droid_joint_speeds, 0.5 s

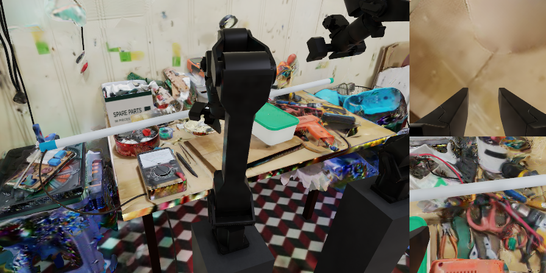R joints 1 70 74 -44 0 -1, 356 -228 277, 77 0 -64, 1 -100 1, 86. L joints -13 84 58 -46 10 26, 297 131 95, 27 -25 -93, -65 -76 2, 22. Camera -321 391 473, 82 -26 -51, -31 -95 0

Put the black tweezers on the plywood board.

[0.00, 0.00, 0.00, 0.00, 0.00, 0.00, 0.00, 0.37, -0.35, -0.35, 0.04, -0.29, -0.72, 0.73]
